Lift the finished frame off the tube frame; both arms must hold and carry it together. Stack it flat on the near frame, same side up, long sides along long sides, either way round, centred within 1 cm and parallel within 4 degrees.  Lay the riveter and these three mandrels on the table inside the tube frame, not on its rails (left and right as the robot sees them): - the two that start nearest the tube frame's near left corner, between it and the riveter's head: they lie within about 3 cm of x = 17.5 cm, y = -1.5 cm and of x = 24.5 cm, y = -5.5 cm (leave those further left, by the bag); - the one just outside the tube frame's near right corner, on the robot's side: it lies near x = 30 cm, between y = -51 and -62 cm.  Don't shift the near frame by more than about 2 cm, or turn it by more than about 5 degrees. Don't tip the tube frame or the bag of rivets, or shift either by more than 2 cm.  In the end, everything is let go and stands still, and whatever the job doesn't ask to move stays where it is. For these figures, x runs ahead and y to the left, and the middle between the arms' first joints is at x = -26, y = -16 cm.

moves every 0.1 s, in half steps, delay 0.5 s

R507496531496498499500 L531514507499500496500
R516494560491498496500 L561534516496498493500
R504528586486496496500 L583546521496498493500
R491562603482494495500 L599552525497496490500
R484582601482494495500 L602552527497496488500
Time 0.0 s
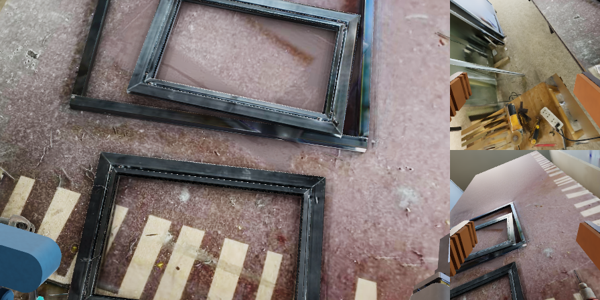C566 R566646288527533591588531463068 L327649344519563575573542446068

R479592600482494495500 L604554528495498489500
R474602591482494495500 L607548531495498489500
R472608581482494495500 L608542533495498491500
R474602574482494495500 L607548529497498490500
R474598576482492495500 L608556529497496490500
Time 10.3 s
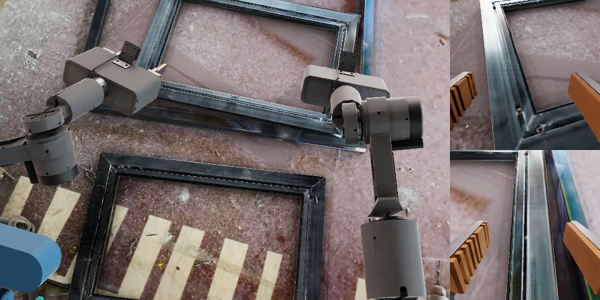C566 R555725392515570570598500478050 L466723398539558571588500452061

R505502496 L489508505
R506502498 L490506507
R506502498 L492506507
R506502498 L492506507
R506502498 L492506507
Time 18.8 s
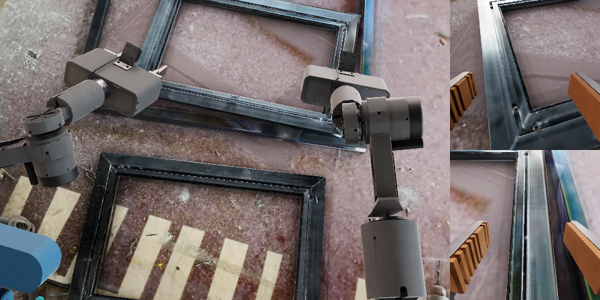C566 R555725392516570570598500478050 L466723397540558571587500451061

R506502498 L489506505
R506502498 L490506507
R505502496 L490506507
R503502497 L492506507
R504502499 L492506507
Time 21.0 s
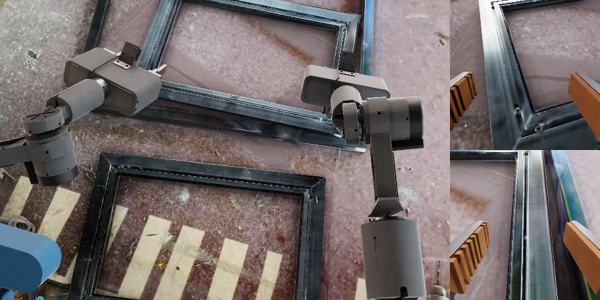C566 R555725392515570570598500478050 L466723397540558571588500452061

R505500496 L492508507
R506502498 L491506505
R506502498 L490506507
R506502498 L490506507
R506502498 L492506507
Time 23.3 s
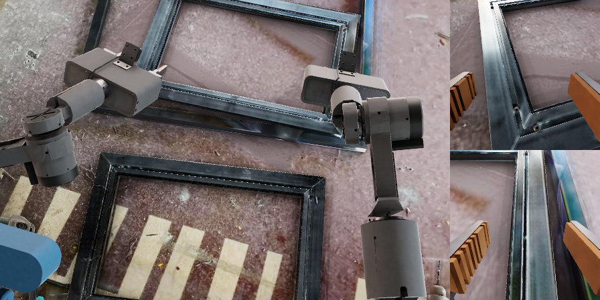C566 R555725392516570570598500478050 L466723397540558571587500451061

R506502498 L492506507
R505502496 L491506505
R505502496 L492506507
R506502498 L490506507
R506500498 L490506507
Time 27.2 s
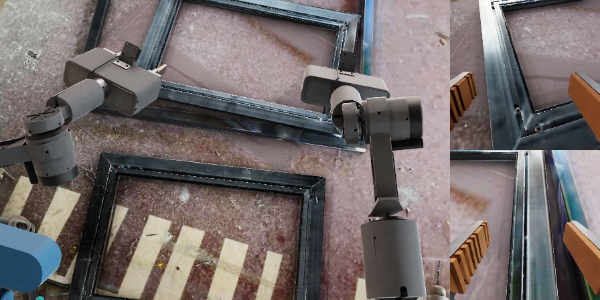C566 R555725392516570570598500478050 L466723397540558571588500452060

R504502499 L489506505
R506502498 L490506507
R505502496 L492508507
R505502496 L492508507
R506502498 L490506507
R506502498 L491506505
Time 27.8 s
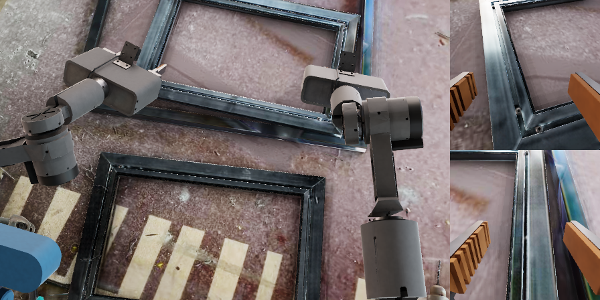C566 R555725392516570570598500478050 L466723397540558571587500452060

R504502499 L491506505
R506500498 L492506507
R505500496 L490506507
R505502496 L490506507
R506502498 L490506507
R506502498 L492506507
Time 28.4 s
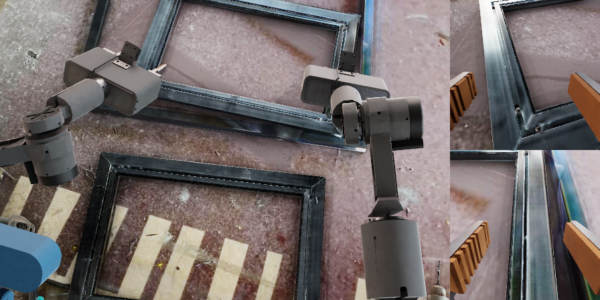C566 R555725392516570570598500478050 L466723398539558571588500452060

R506502498 L492506507
R505502496 L491508505
R503502497 L489506505
R506502498 L490506507
R506502498 L492506507
R506502498 L492506507
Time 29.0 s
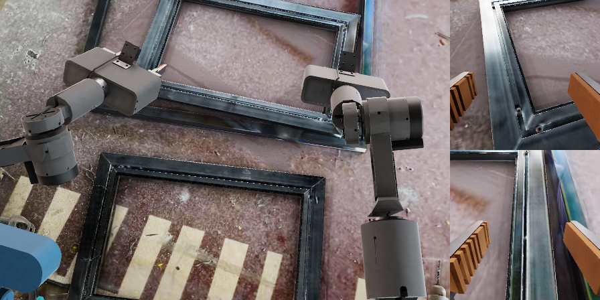C566 R555725392516570570598500478050 L466723398539558571588500452060

R506502498 L490506507
R506502498 L489508505
R505502496 L489508505
R505502496 L492506507
R506502498 L492506507
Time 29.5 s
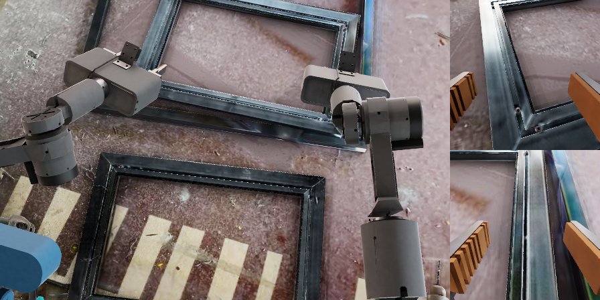C566 R555725392516570570598500478050 L466723398539558571588500452060

R506502498 L492506507
R503502497 L490506507
R506502498 L489506505
R507510504 L490516515
R507520510 L490524524
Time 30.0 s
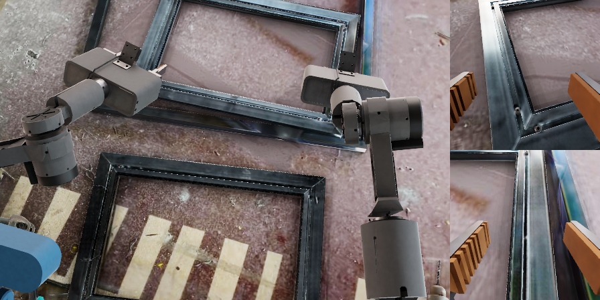C566 R555725392516570570598500478050 L466723398540558571588500452060

R506524513 L491528526
R508522514 L491528526
R506514507 L490518515
R502506499 L490510507
R504502499 L492508507
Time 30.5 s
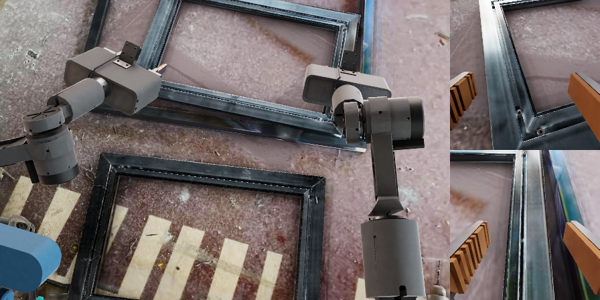C566 R556725393516570570598500478050 L466724399539558571588499452060

R506502498 L490508507
R505502496 L490506507
R505502496 L492506507
R506502498 L491508505
R506502498 L489506505
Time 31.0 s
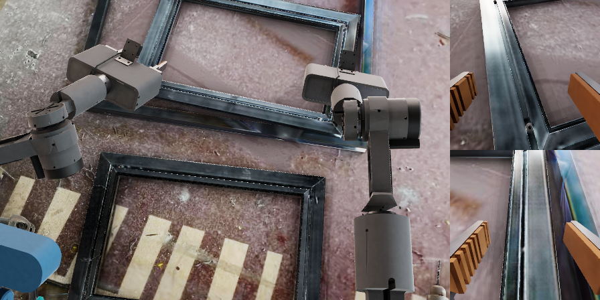C566 R556729395516570570598500478050 L466727402539558571588499452060

R504502499 L490506507
R506502498 L492506507
R505502496 L489506505
R505502496 L489508505
R506502498 L490508507
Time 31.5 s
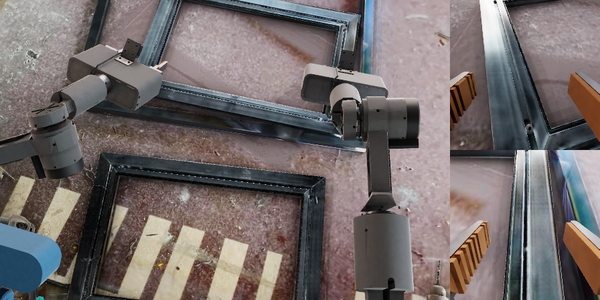C566 R556729395516570570598500478050 L466727402539558571588500452060

R506502498 L490506507
R506502498 L490506507
R506502498 L490506507
R505502496 L491506505
R503502497 L491508505
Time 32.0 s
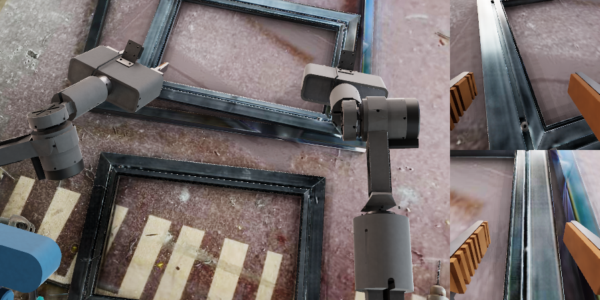C566 R556729395516570570598500478050 L466727401540558571587500451060

R506502498 L490508507
R506502498 L490506507
R506502498 L490506507
R506502498 L489506505
R505502496 L491506505
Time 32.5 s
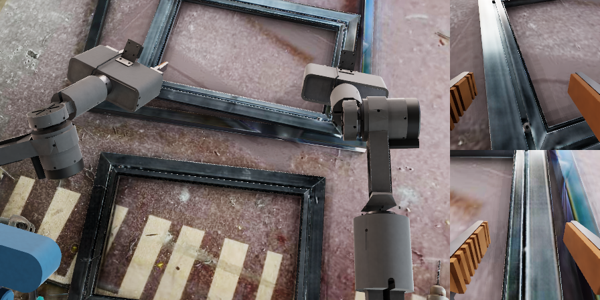C566 R556729395515570570598500478050 L466727402540558571588500452060

R505502496 L495504504
R506502498 L495504504
R506502498 L493504504
R503502497 L493504504
R505502496 L493504504
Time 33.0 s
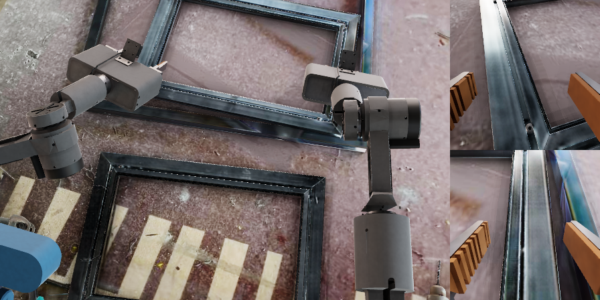C566 R556729395516570570598500478050 L466727402539558571588500452060

R506502498 L495504504
R506502498 L495504504
R506502498 L495504504
R506502498 L495504504
R505502496 L495506504
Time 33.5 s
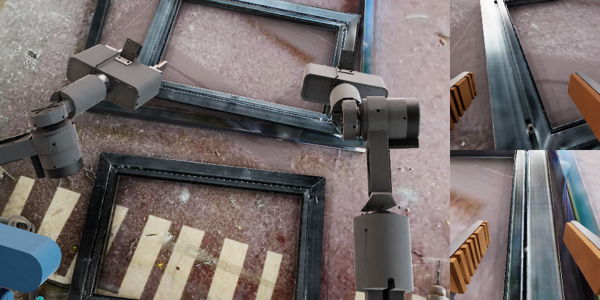C566 R556729395515570570598500478050 L466727402539558571588500452060

R505502496 L493504504
R506502498 L493504504
R506502498 L493504504
R504502499 L495504504
R506502498 L495504504
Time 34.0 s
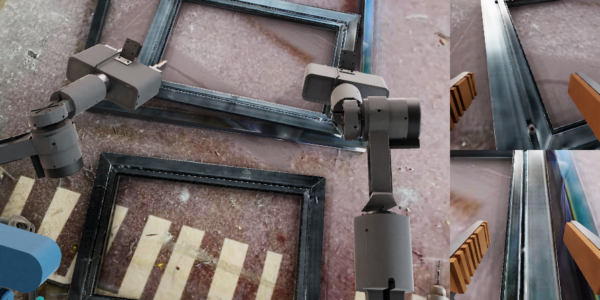C566 R556729395516570570598500478050 L465727402539558571588499452060

R505502496 L495504504
R505502496 L495504504
R506502498 L493504504
R506502498 L492504502
R506502498 L495504504
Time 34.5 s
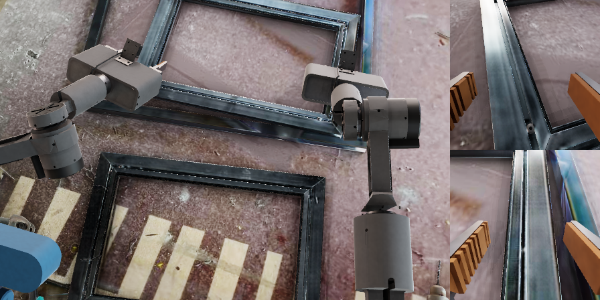C566 R556729395516570570598500478050 L466727402539558571588499452060

R505502496 L495504504
R505502496 L494504502
R506502498 L493504504
R506502498 L493504506
R506502498 L495504504
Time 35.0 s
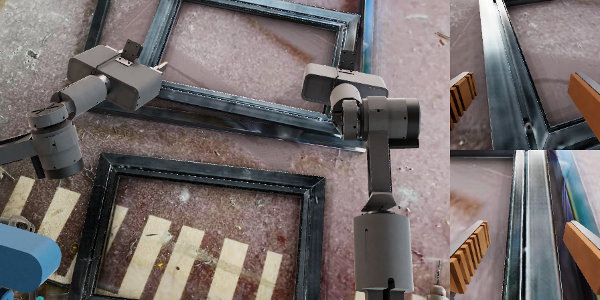C566 R556729395516570570598500478050 L466727402539558571588499452060

R506502498 L495506504
R505502496 L495504504
R503502497 L493504504
R506502498 L492504502
R506502498 L495504504
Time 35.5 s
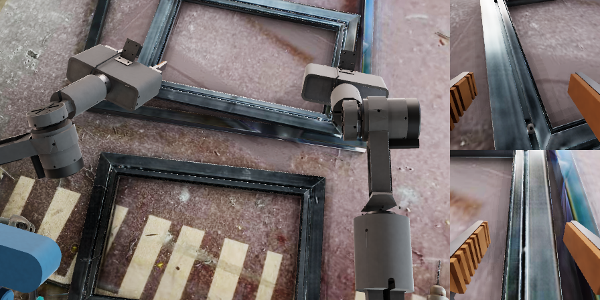C566 R556729395516570570598500478050 L466727402539558571588499452060

R505502496 L495504504
R505502496 L494504502
R504502499 L493504504
R504502499 L493504504
R506502498 L495504504
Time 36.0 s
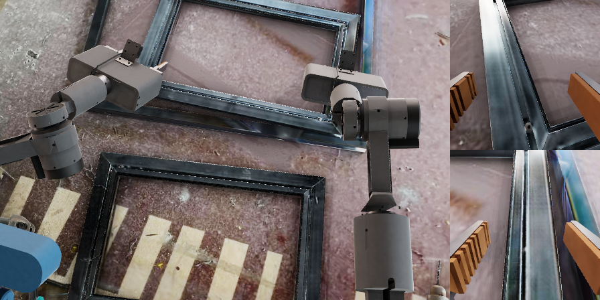C566 R556729395516570570598500478050 L466727402539558571588499452060

R506502498 L495504504
R505502496 L495504504
R505502496 L495504504
R506502498 L495504504
R506502498 L493504504
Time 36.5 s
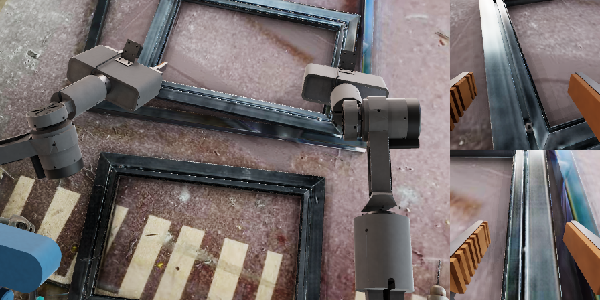C566 R556729395516570570598500478050 L466727402539558571588499452060

R503502497 L493504504
R505502496 L495504504
R506502498 L495504504
R506502498 L493504504
R504502499 L493504504
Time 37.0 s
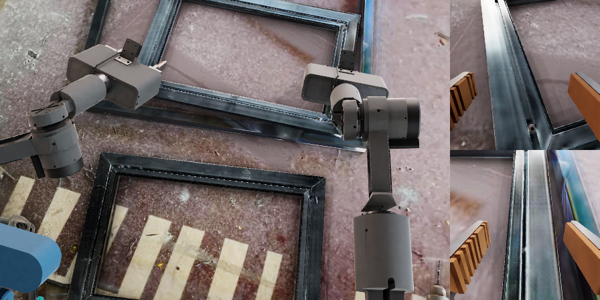C566 R556729395516570570598500478050 L465727402539558571588499452060

R506502498 L495504504
R505502496 L495504504
R505502496 L494504502
R506502498 L494504502
R506502498 L493504504
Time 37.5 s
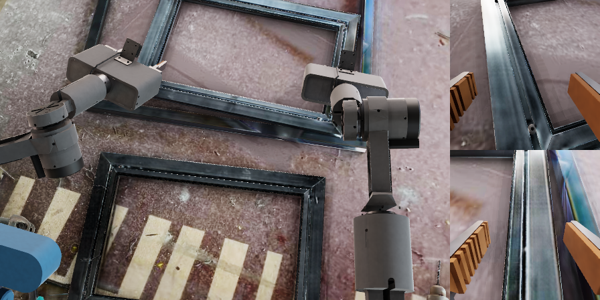C566 R556729395516570570598500478050 L465727402539558571588499452060

R505502496 L493506504
R505502496 L495506504
R506502498 L495504504
R506502498 L495504504
R504502499 L495504504
